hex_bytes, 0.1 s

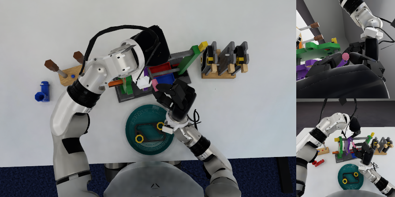R 30 480 130, -79 -25 55, 36 -93 9, 14, tips -11 72 123, -11 94 121, -48 41 56. L 0 475 211, -19 94 28, 96 13 25, 28, tips 9 58 124, 10 95 131, 47 35 55. Camera 692, 1 98 20, 100 -1 0

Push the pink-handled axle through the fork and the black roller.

7FF80480C83E7E67C3FFF800800800800800800800800800800800800800800800F74800800800800800800800800800
